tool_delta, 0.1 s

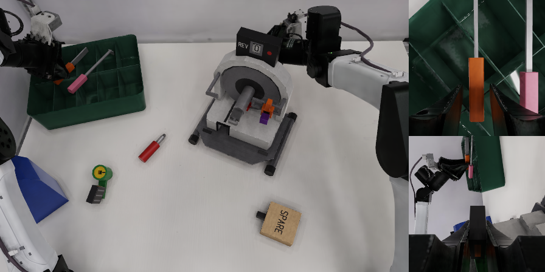R 59 546 530, -87 26 42, 23 97 -11, 16. L -425 613 573, 31 73 61, 89 0 -46, 30. Camera 703, -5 86 50, 100 5 0

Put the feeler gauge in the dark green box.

R500500500500500500487 L502500497500501500502
